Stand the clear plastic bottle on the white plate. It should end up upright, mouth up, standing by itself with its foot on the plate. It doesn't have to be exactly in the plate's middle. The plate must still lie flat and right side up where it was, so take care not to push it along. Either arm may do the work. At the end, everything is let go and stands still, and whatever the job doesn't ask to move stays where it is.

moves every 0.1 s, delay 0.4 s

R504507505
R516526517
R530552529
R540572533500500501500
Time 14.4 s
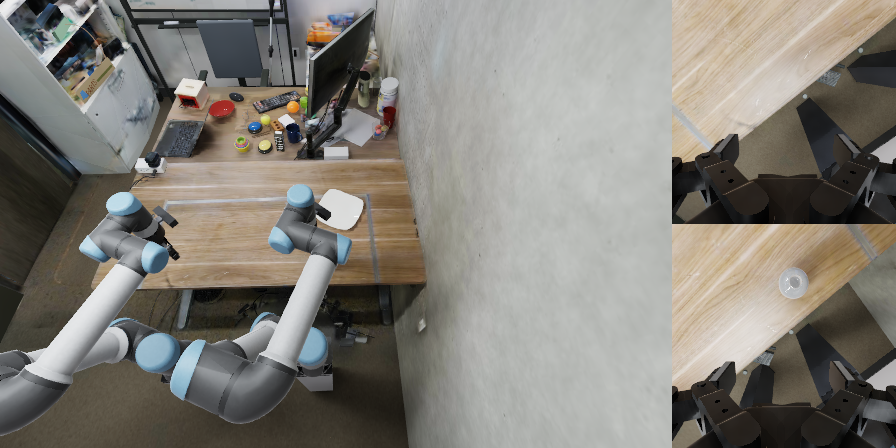C559 R476753380502600499578498437085 L350755373501600498579498439085

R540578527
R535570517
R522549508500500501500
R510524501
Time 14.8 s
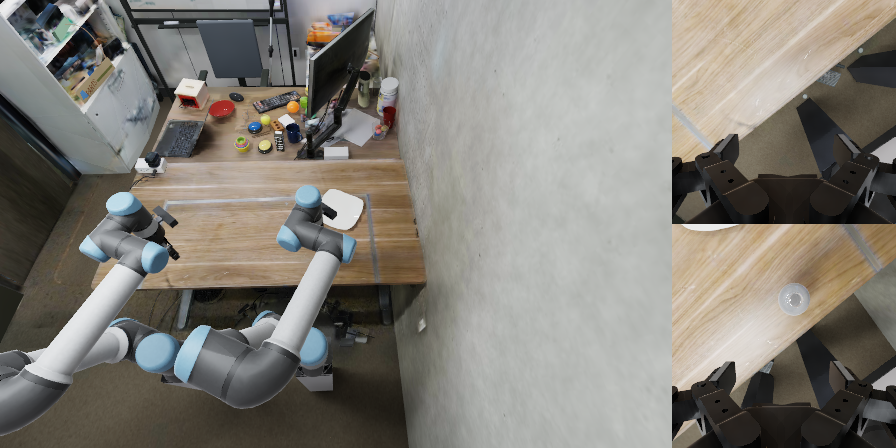C559 R485767389502600500578499437085 L350755373501600498579498439085

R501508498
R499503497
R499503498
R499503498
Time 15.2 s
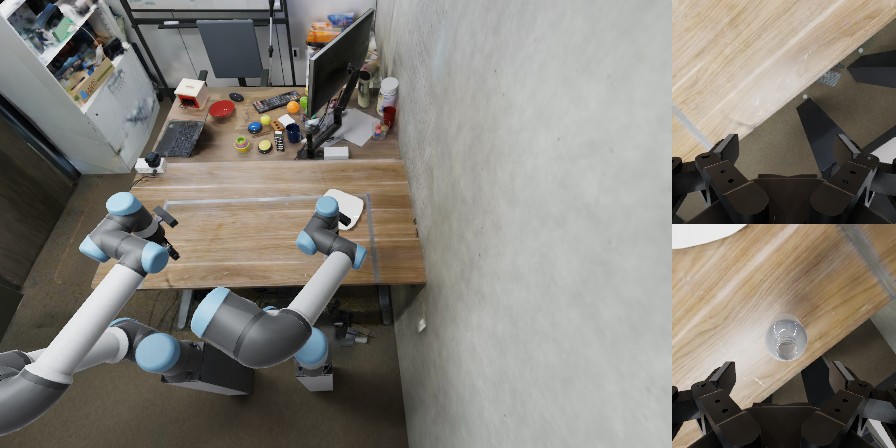C559 R495786394501600501578500437085 L350755373501600498579498439085

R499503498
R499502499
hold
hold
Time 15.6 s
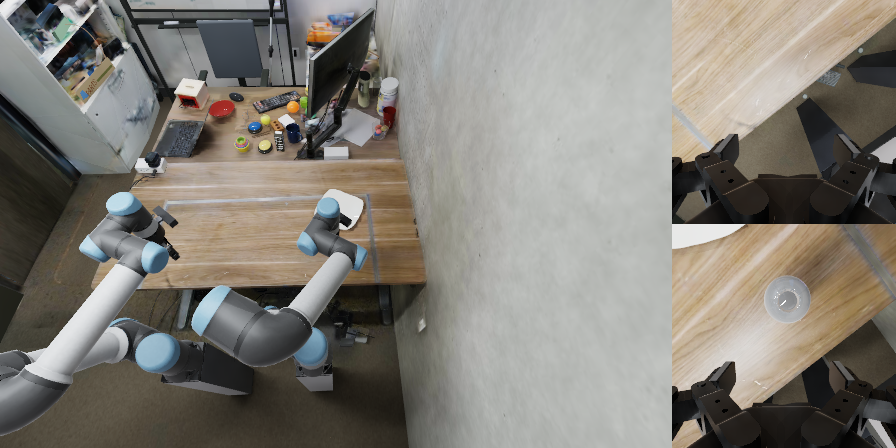C559 R495786394501600501578500437085 L350755373501600498579498439085

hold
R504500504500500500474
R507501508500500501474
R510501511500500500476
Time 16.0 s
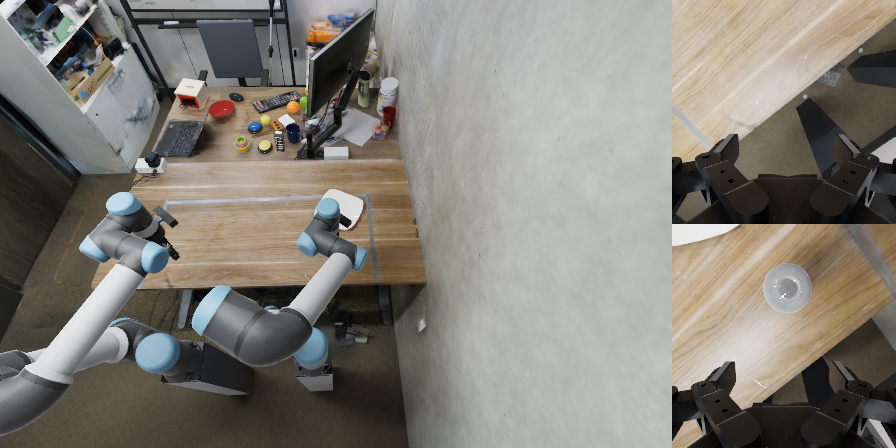C559 R495787394501600500578500437085 L350755373501600498579498439085

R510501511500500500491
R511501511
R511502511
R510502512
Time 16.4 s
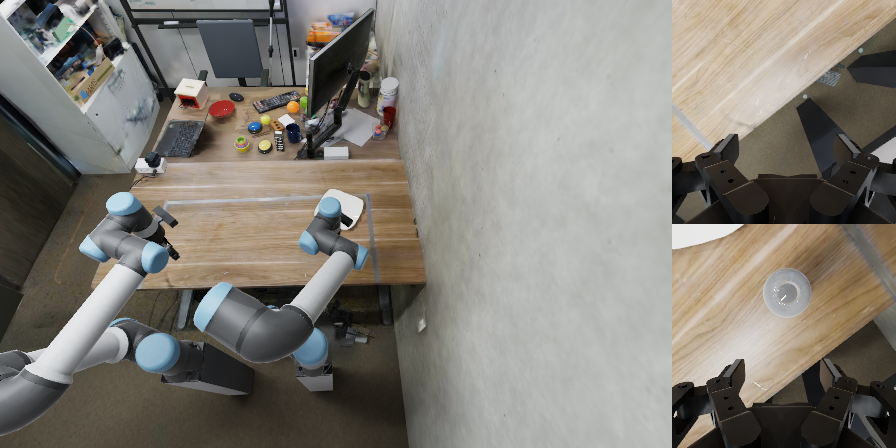C559 R496787396500600500578500437059 L350755373501600498579498439085

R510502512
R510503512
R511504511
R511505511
